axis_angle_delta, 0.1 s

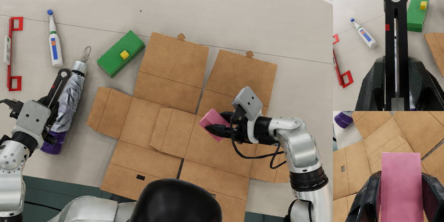R 262 -23 87, -6 83 -56, 82 -28 -49, 37. L 180 323 128, 87 3 -49, -11 -96 -24, 23. Camera 77 26 922, 21 7 -98, 33 -95 0

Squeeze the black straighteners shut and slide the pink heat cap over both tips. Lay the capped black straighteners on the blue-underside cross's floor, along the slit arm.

right position: 0.8 0.7 1.7; rotation: 0.76 0.65 -0.03 7.8; gripper: 0.0
left position: 0.1 -2.4 2.3; rotation: 0.46 -0.63 -0.63 8.8; gripper: 0.5
